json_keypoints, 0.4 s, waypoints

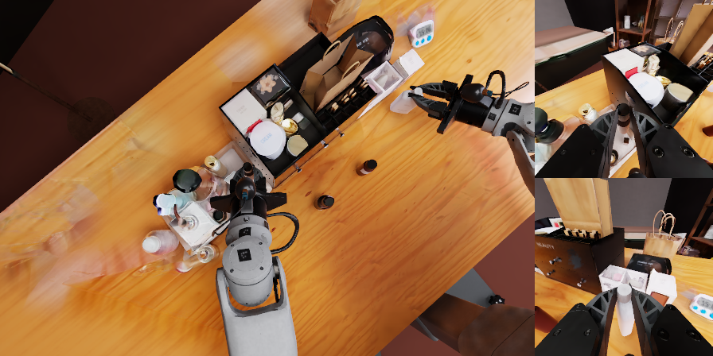R 506 -246 148, 86 32 -41, 35 -94 0, 20. L 603 176 192, 64 -45 -62, -57 -82 0, 19. Camera 476 222 918, 11 -9 -99, -63 -78 0
{"right": {"points": [403.0, -283.7, 196.5, 498.8, -226.9, 147.5, 512.7, -264.4, 147.6]}, "left": {"points": [525.4, 230.6, 266.0, 591.3, 160.0, 192.2, 613.9, 192.3, 192.0]}}

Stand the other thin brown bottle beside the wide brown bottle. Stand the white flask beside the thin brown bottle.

{"right": {"points": [402.9, -284.0, 196.3, 502.2, -236.5, 147.5, 509.1, -255.2, 147.5]}, "left": {"points": [526.4, 232.6, 277.0, 598.4, 170.0, 203.5, 609.9, 186.4, 203.5]}}
